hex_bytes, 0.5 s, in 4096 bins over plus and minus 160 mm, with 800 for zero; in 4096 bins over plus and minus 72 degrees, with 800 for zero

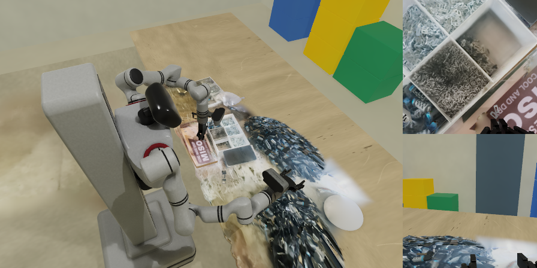R 399 929 552, 77 25 59, 61 -1 -79, 63. L 4 1064 885, 0 100 -1, -44 0 -90, 5. Camera 1105, 0 76 65, 100 0 0

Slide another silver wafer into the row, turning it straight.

8008008008008008000003D47E182E8007FF374FFF
